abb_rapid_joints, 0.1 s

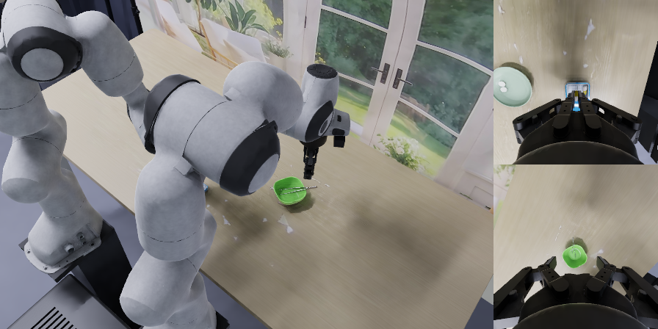R joints -75 8 74 -136 -13 138 23, 501 -231 173, 1 -1 -100, -86 -51 0, 85. L joints -48 5 18 -160 -6 164 21, 326 48 47, -2 1 -100, -100 1 2, 8. Camera -221 -588 1122, 50 40 -77, 62 -78 0
T_ROB_R: MoveAbsJ [-74.7,8.2,73.8,-135.9,-12.7,137.8,22.8], vmax, fine, tool0;
T_ROB_R: g_MoveTo 85.0;
T_ROB_L: MoveAbsJ [-47.6,5.1,18.0,-160.3,-5.8,164.0,21.3], vmax, fine, tool0;
T_ROB_L: g_MoveTo 7.5;

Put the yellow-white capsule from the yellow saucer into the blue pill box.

T_ROB_R: MoveAbsJ [-75.6,8.3,74.5,-135.4,-11.4,137.1,20.7], vmax, fine, tool0;
T_ROB_L: MoveAbsJ [-48.2,5.6,16.7,-162.0,-7.3,167.2,20.9], vmax, fine, tool0;
T_ROB_L: g_MoveTo 0.0;
